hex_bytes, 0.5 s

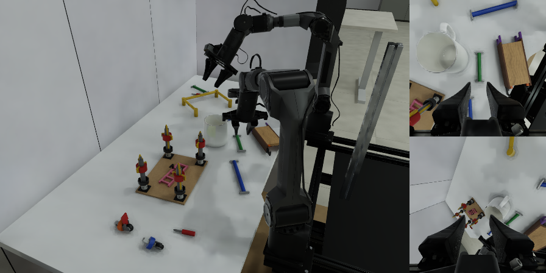R 25 434 1029, -49 78 -39, 74 61 29, 49. L 126 554 889, -3 95 30, 100 1 7, 33. Camera 643, 0 55 84, 100 0 0

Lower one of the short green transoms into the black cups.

8008008008008008008007CD80588E7F57967EDAD5
